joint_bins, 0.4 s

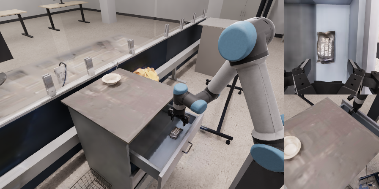R joints -197 -56 126 -162 -98 73, 489 -46 713, -1 -14 -99, -100 0 1, 70. Camera 204 724 1511, 49 -65 -59, -81 -59 -2

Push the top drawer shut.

115 118 149 109 146 116 63
